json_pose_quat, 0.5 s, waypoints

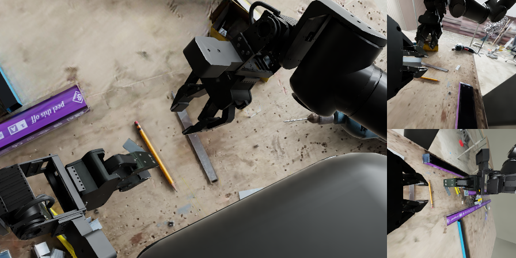R 319 -38 119, -13 76 -64, 99 3 -16, 39. L 274 57 114, -3 -78 -63, -25 61 -75, 26. Camera 162 20 898, 17 -8 -98, -41 -91 0
{"right": {"position": [0.319, -0.038, 0.119], "rotation": [0.350, -0.653, -0.627, -0.238], "gripper": 0.039}, "left": {"position": [0.274, 0.057, 0.114], "rotation": [0.069, 0.109, -0.895, 0.426], "gripper": 0.026}}

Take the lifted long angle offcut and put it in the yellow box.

{"right": {"position": [0.325, -0.031, 0.142], "rotation": [0.468, -0.788, -0.359, -0.174], "gripper": 0.040}, "left": {"position": [0.290, 0.027, 0.137], "rotation": [0.082, -0.133, -0.849, 0.505], "gripper": 0.009}}
